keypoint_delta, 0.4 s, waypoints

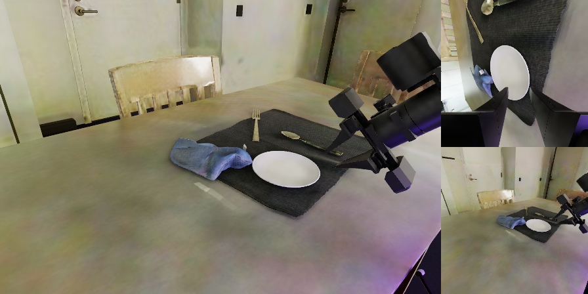R 223 260 460, -52 74 42, 59 67 -45, 29. Camera 331, 2 47 88, 100 -3 0

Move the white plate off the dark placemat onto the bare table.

R473549514498497502502503495
